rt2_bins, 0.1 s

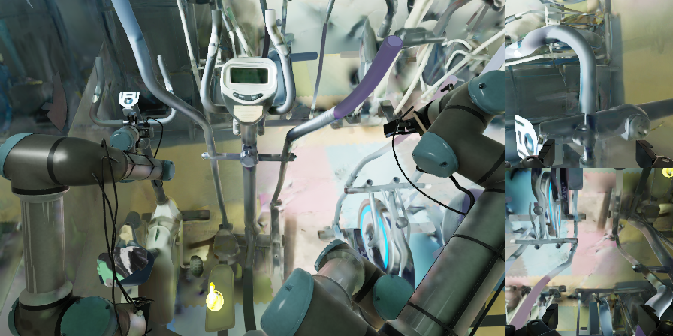R 375 -454 1417, 47 0 -88, 2 100 0, 88. L 795 441 1044, 76 15 -63, -64 3 -77, 88. Camera -132 -24 2043, 56 -2 -83, -6 -100 -1

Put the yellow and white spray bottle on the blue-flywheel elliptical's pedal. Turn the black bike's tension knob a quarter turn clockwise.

0 128 128 128 128 128 128 0 126 132 113 121 125 135 0
